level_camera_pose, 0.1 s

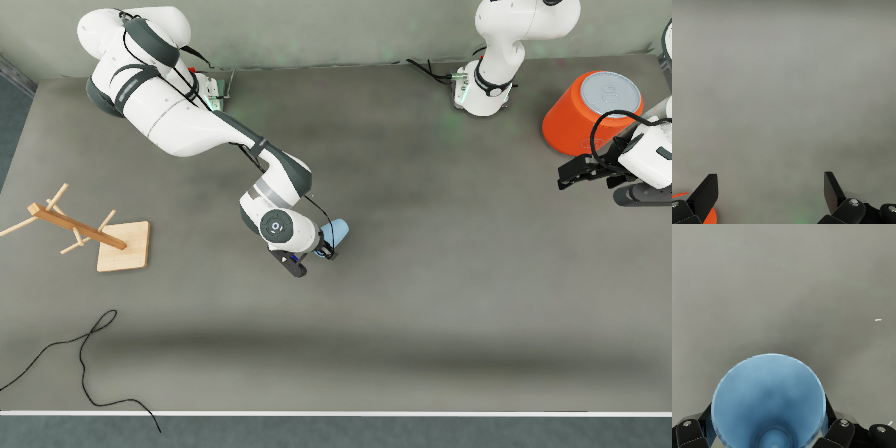R -89 972 280, 17 97 18, -72 0 69, 78. L 444 608 282, -2 100 5, -100 -2 -1, 89. Camera 1047, -5 94 33, 100 5 0
R478743320517597518428500569078 L611652321498600505400498499089

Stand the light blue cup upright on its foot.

R478738320500600496428503570038
